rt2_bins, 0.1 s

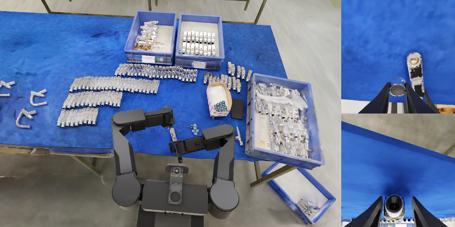R 368 9 17, 47 16 -87, -31 95 1, 41. L 468 71 80, -9 -2 -100, 8 -100 1, 22. Camera -111 19 1220, 52 3 -86, 7 -100 1

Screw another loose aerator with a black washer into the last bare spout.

0 125 129 128 130 128 130 166 128 125 123 128 129 129 227
